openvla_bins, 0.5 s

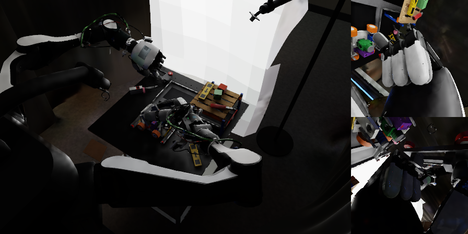R -78 -18 990, -93 -35 14, -27 36 -89, 73, tips 33 119 72, 36 21 79, 23 74 6, 39 72 -7, 54 70 -19. L -94 -169 1115, 0 83 56, 82 32 -48, 36, tips 35 -105 75, 36 -43 78, 19 -74 13, 34 -73 -1, 49 -73 -14. Camera 899, 0 -64 -77

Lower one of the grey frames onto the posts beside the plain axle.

147 145 118 112 134 194 82 128 128 128 128 128 128 128 128 128 128 128 128 128 128 128 128 128 128 128 128 128 112 128 128 128 128 128 128 128 128 128 128 128 128 128 128 128
